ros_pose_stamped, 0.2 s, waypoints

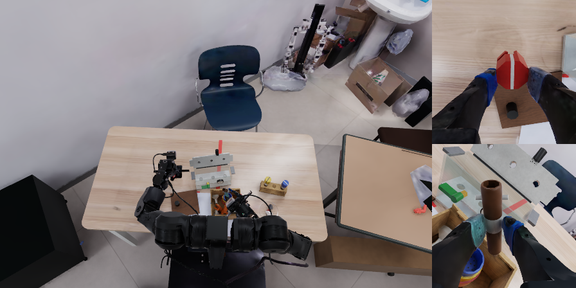R 253 -28 154, 79 58 -18, 59 -65 47, 16. L 345 236 102, 22 -1 -97, 6 -100 3, 29. Camera -176 15 1324, 50 2 -86, 4 -100 1
right_pose: {position: {x: 0.2528, y: -0.0279, z: 0.1538}, orientation: {x: -0.648, y: -0.413, z: -0.638, w: 0.042}}
right_gripper: {position: 0.0164}
left_pose: {position: {x: 0.3454, y: 0.2362, z: 0.1023}, orientation: {x: 0.993, y: 0.033, z: 0.112, w: 0.010}}
left_gripper: {position: 0.0289}

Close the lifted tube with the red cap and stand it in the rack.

right_pose: {position: {x: 0.2540, y: -0.0274, z: 0.1544}, orientation: {x: -0.652, y: -0.409, z: -0.637, w: 0.044}}
right_gripper: {position: 0.0021}
left_pose: {position: {x: 0.3386, y: 0.2251, z: 0.1369}, orientation: {x: 0.991, y: -0.011, z: 0.132, w: 0.033}}
left_gripper: {position: 0.0145}
